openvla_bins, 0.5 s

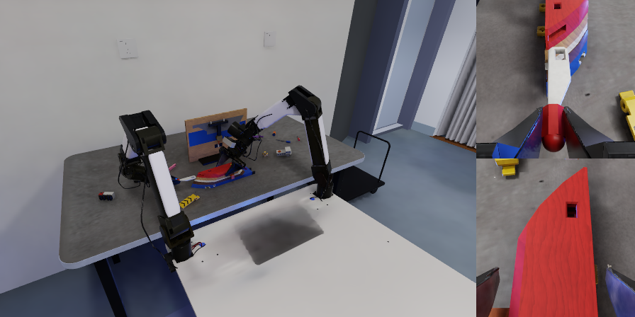R -67 50 1147, -61 79 2, -53 -42 73, 75. L -249 91 1071, 74 22 64, 51 44 -74, 15. Camera 666, 0 -87 -49

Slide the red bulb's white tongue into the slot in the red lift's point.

125 132 128 128 128 128 207 128 128 128 128 128 128 0
